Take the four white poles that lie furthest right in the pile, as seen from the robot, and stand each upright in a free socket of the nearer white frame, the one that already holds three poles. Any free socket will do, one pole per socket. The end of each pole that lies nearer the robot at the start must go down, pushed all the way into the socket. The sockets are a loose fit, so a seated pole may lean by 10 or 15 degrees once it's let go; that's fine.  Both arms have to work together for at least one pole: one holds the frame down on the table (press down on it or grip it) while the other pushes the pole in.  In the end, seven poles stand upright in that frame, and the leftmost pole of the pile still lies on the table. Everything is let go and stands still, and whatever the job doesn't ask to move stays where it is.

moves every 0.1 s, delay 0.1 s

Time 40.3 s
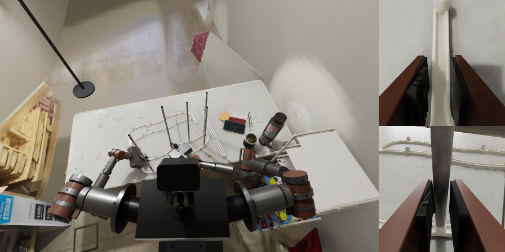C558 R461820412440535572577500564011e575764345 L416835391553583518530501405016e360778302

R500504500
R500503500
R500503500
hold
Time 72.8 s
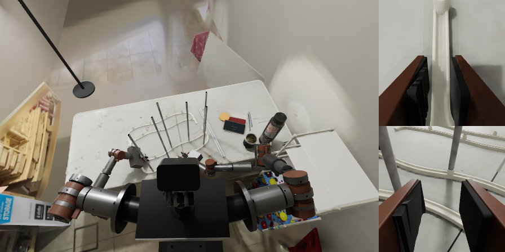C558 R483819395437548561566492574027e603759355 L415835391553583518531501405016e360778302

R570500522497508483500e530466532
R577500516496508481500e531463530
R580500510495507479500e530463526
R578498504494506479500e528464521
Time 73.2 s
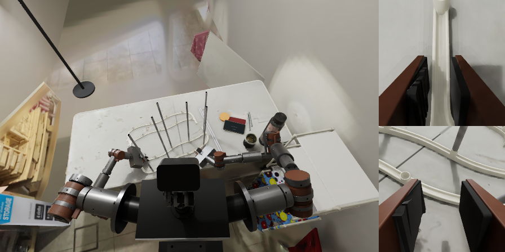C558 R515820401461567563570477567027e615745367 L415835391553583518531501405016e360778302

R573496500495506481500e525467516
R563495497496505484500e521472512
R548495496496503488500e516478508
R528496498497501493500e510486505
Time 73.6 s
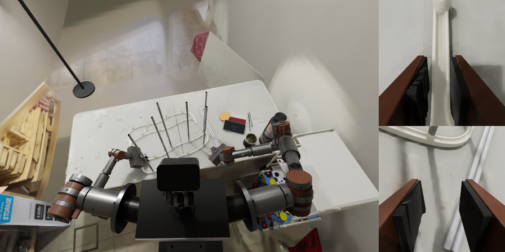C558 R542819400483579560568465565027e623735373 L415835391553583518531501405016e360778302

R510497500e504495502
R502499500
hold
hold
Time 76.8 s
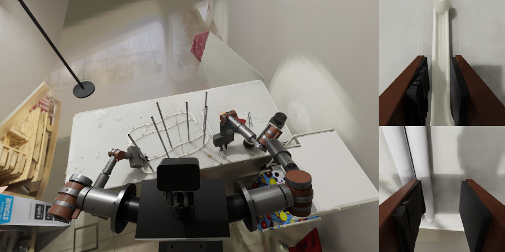C558 R557834410510596472594500534027e597742373 L415835391553583518531501405016e360778302

R508501503
R507500503
R506500502
R507500502
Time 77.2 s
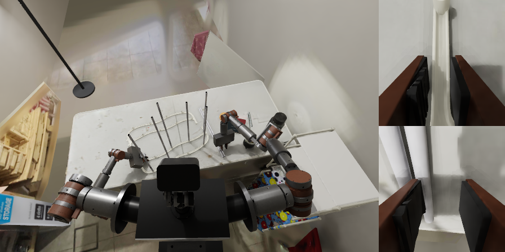C558 R558834410509596472594501535027e597742373 L415835391553583518531501405016e360778302

R508500503
R506500502
R503498501
R501494500
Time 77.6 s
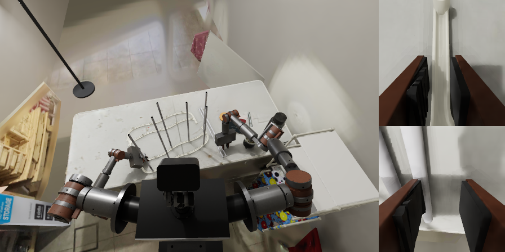C558 R560834411509596472594501535027e599741373 L415835391553583518531501405016e360778302

R499496499
R497499499
R497499499
R497499499
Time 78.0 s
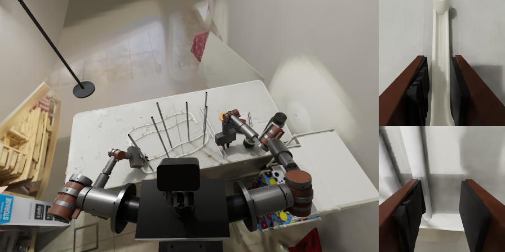C558 R560832411510596472594501535027e599741373 L415835391553583518531501405016e360778302

R497500499
R498500499
R498500499
R498499500
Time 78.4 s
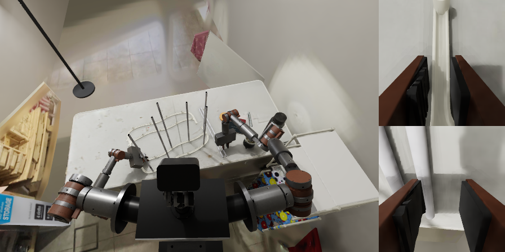C558 R560832411510596472594501535027e599741373 L415835391553583518531501405016e360778302

R497499499
R497500499
R498500499
R498500499
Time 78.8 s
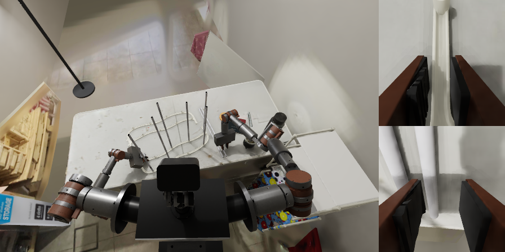C558 R558832410509596472594501535027e599742373 L415835391553583518531501405016e360778302

R498500499
R498500499
R498500499
R498500500
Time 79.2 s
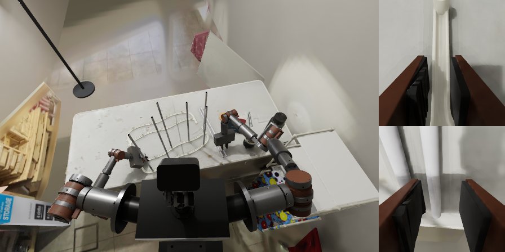C558 R558832410509596472594501535027e598742373 L415835391553583518531501405016e360778302

hold
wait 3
R500501500
R500503499
R500503499
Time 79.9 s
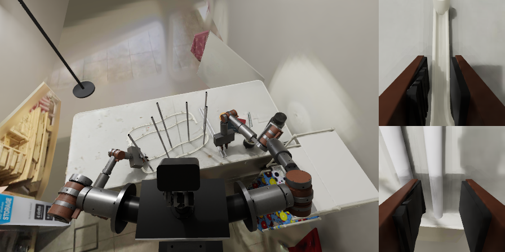C558 R557833410510596472594501534027e598742373 L415835391553583518531501405016e360778302

R500503500
R500503500
R500502500
R500502500
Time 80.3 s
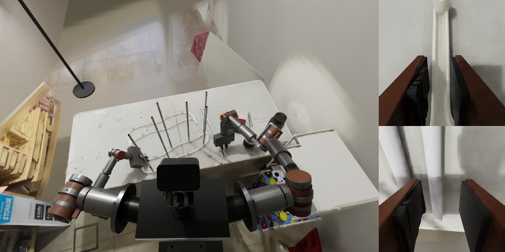C558 R557833410510596472594500534027e597742373 L415835391553583518531501405016e360778302

R500503500
R500503500
R500502500
R500502500
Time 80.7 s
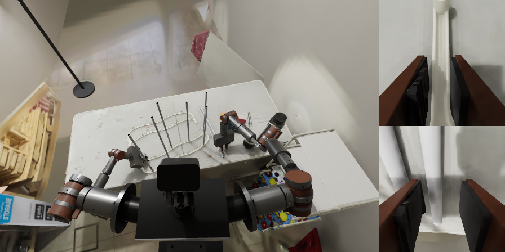C558 R558835410510596472594500535027e596742373 L415835391553583518531501405016e360778302

R500502500
R500502500
R499503500
R499503500
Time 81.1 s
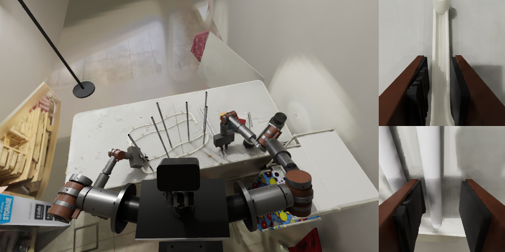C558 R557836410510596472594500535027e596742372 L415835391553583518531501405016e360778302

hold
hold
hold
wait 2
R500500500500499500481
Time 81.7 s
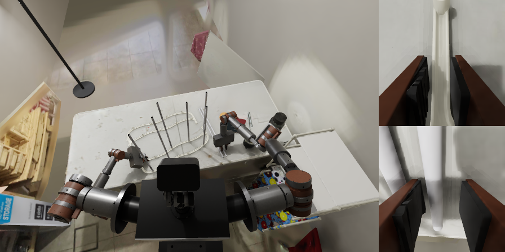C558 R557836410510596472594500535027e595742372 L415835391553583518531501405016e360778302

R500500500500499500481
hold
hold
hold
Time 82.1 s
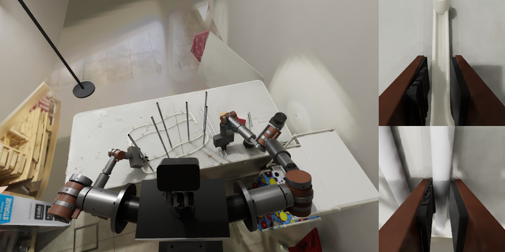C558 R557836410510596472593501536011e596742372 L415835391553583518531501405016e360778302

hold
R500494499501501500500
R500488499
R499486499502500501500
R499487499
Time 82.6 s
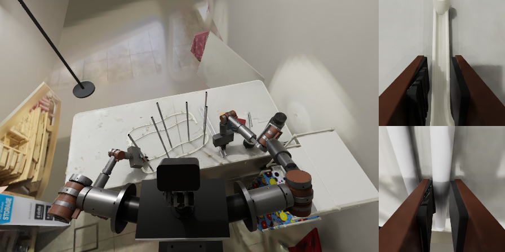C558 R556832410509596474594501535011e600743372 L415835391553583518531501405016e360778302

R498489497507501502500
R494491495512503504500
R497495493510502503500
R497494493510502503500
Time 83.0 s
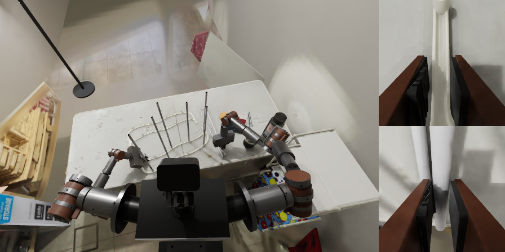C558 R554828408504599486595500532011e610745369 L415835391553583518531501405016e360778302

R495492493513502504500
R497494493511502503500
R496494493511502503500
R494493493514502504500
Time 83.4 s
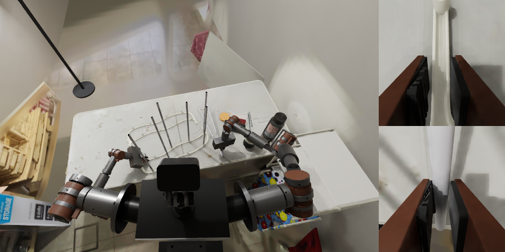C558 R551824405498600507596500528011e620748364 L415835391553583518531501405016e360778302

R496495494511501503500
R496495494511501503500
R493492494516502504500
R493492493518502504500
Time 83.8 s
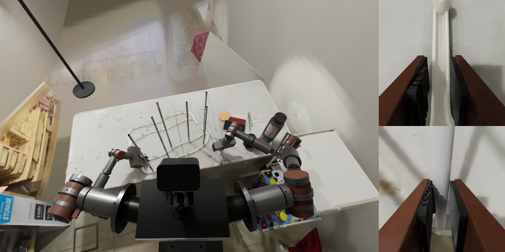C558 R549821404494597525597500525011e626751359 L415835391553583518531501405016e360778302

R494493493517501504500
R494493493517501504500
R493494493518501504500
R492494493518501504500
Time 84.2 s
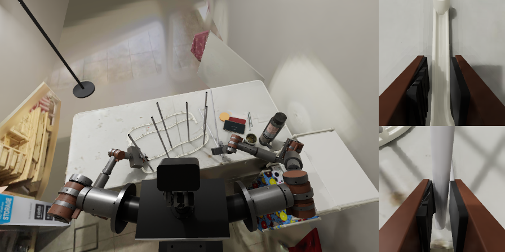C558 R546817402489584554598499522011e631756351 L415835391553583518531501405016e360778302

R493493492517501504500
R494493492517501503500
R492493492517501503500
R491494492517501504500
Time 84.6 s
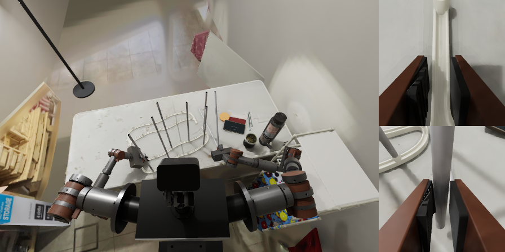C558 R544814400487568572598498520011e631761342 L415835391553583518531501405016e360778302

R492494492518502504500
R493494491517502504500e494512480
R492494491516501504500e493510483
R494495494513500502500
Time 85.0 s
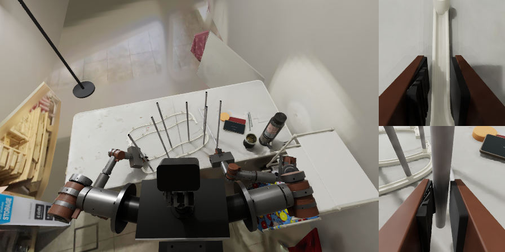C558 R541810398485545588599500517011e629767333 L415835391553583518531501405016e360778302

R496497495510501502500
R497498497505501501500
R498501498
hold
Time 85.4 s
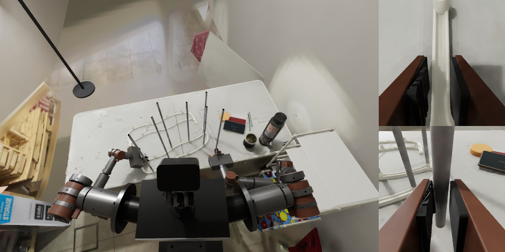C558 R540810396485538591599500516011e627770329 L415835391553583518531501405016e360778302

hold
hold
R485502502500496501500e494499507
R448505507500489502500e475498524
R411505511500481502500e453494542
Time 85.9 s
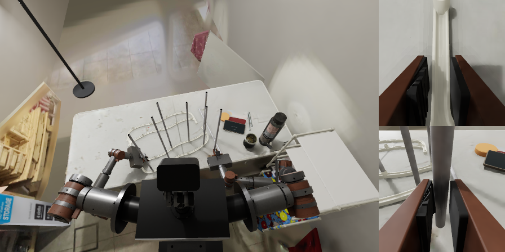C558 R530812397478538590597501523011e621768334 L415835391553583518531501405016e360778302

R395498512502477501500e442486551
R407493511503480500500e444481546
R438491508503487500500e461484531
R475494505502495500500e484492513
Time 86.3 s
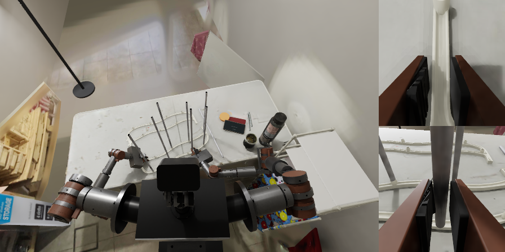C558 R493810401453535581587501550011e604764349 L415835391553583518531501405016e360778302

R494497501
hold
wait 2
R500501500
R499503500
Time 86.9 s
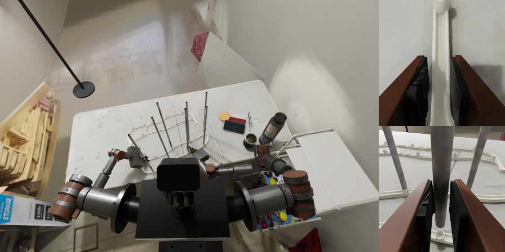C558 R492810401453535581586501550011e600763351 L415835391553583518531501405016e360778302

R499503499
R500503499
R500503500
R499503500
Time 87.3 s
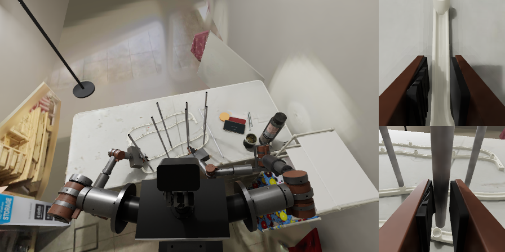C558 R493812402453535581587500550011e600763351 L415835391553583518531501405016e360778302

R499502500
R500502500
R500502500
R499503499
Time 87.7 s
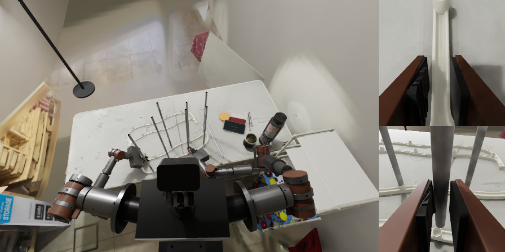C558 R492813402453535581587500550011e600763350 L415835391553583518531501405016e360778302

R499503499
R500502500
R500502500
R499502499
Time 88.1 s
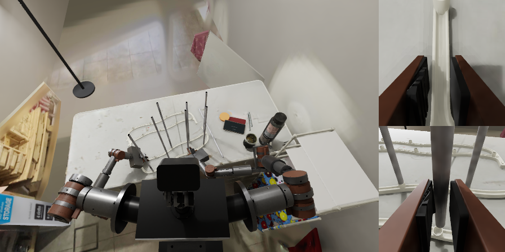C558 R492814402453535581587500550011e600764350 L415835391553583518531501405016e360778302

hold
hold
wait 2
R499504500
R499507500
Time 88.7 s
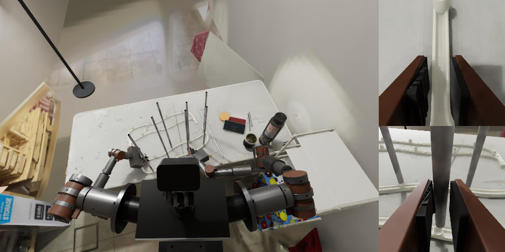C558 R492815401453535581587500550011e599764349 L415835391553583518531501405016e360778302

R499507500
R499506499
R499506499
R499506499
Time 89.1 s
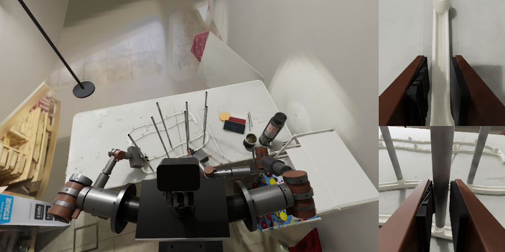C558 R491817401453535581587500550011e598765348 L415835391553583518531501405016e360778302

R499505500
R499504500
R499504500
R500504500
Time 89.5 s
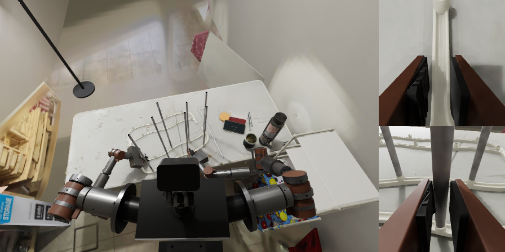C558 R491819401453535581587500550011e597765348 L415835391553583518531501405016e360778302

R500503500
R500503500
hold
R500501500
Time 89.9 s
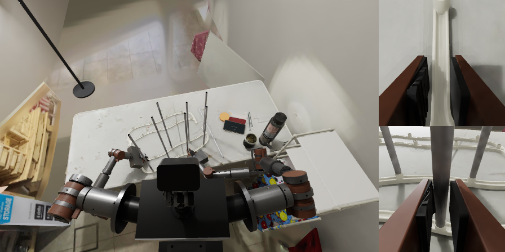C558 R491821401453535581587500550011e597766347 L415835391553583518531501405016e360778302

R500502499
R500502499
R500503500
R500503500
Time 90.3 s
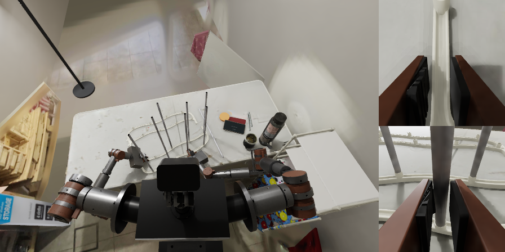C558 R491821401453535581587500550011e597766347 L416835391553583518530501405016e360778302

R500502500
R500502500
R500502500
R501502499
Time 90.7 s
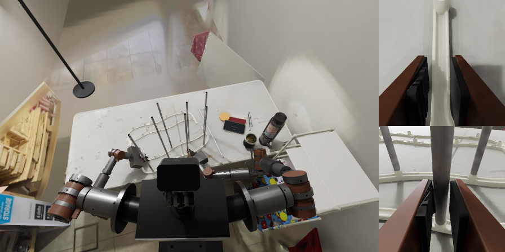C558 R491822401453535581587500550011e597766346 L416835391553583518530501405016e360778302

R500502499
R500502500
hold
hold
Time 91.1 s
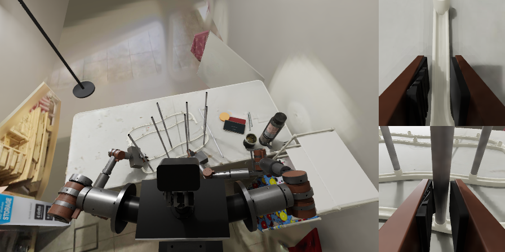C558 R491823401453535581587500550011e596766346 L416835391553583518530501405016e360778302

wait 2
R500501500500500500516 L500500500500500500516
R500500500500500500516 L500500500500500500516
R500500500500500500506 L500500500500501500507
hold
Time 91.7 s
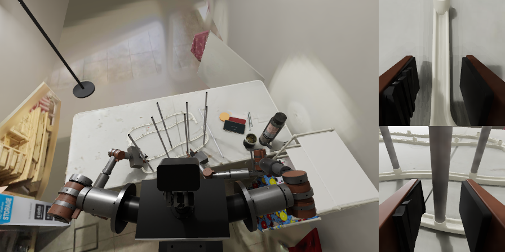C558 R491823401453535581587500550027e596766346 L416835391554582518531501405031e360778302

hold
hold
R503496495 L496495499
R505493491 L493490498
R506493490 L492489498
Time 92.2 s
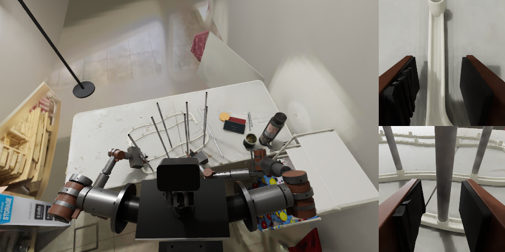C558 R491821399453535581586501550027e598766346 L415833390554582518530501405031e359778302

R506493490 L492489498
R506492490 L492488498
R506492490 L492488498
R506492490 L492489498
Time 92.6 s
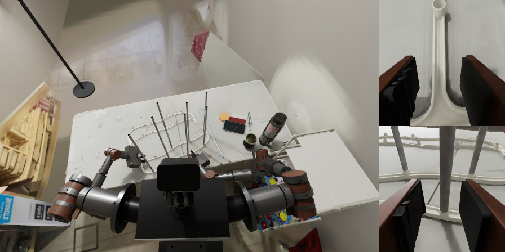C558 R494818395453535581587501550027e601766346 L412828389554582517530501405031e356777301

R506492490 L492489498
R504495494 L495493499
R501499498 L498498500
hold
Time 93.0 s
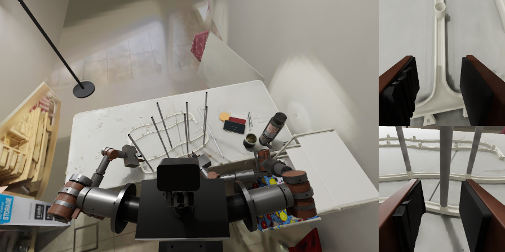C558 R495816392453535581587501550027e603767345 L410826389554582518530501405031e354776301

hold
hold
hold
hold
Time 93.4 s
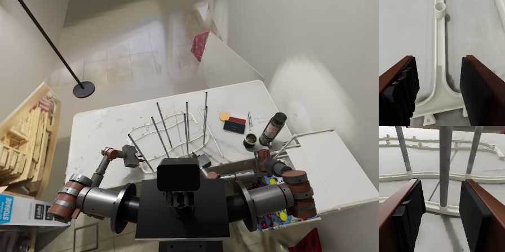C558 R495816392453535581587501550027e603767345 L410826389554582518530501405031e354776301

hold
hold
hold
hold
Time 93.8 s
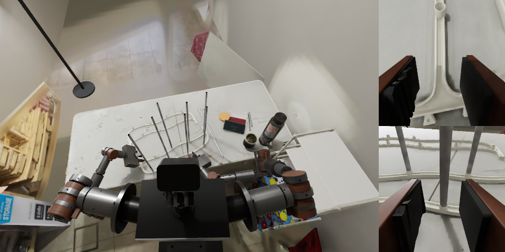C558 R495816392453535581587501550027e603767345 L410826389554582518530501405031e354776301

hold
hold
hold
hold
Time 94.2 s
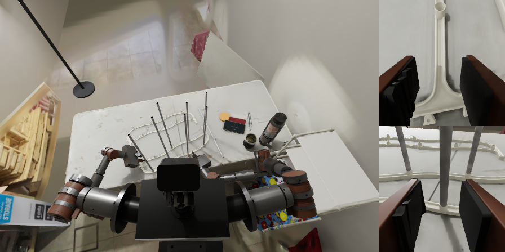C558 R495816392453535581587501550027e603767345 L410826389554582518530501405031e354776301

done
